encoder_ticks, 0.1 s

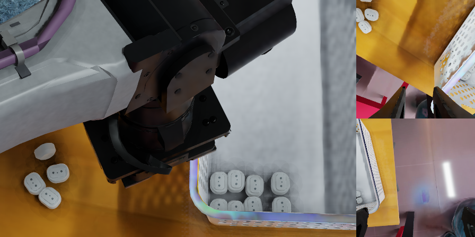R joints -12 75 90 -79 -6 -12, 273 -270 300, 45 1 -89, 2 -100 0, 90. L joints -38 89 70 -73 0 -78, 206 69 140, -2 1 -100, 65 -76 -3, 26. Camera 25 -6 770, 33 10 -94, 29 -96 0
1906,2898,3069,1146,1978,1909,90,1616,3059,2849,1219,2050,1155,26

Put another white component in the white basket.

1906,2898,3069,1146,1978,1909,90,1701,2935,2653,1324,2051,1052,25
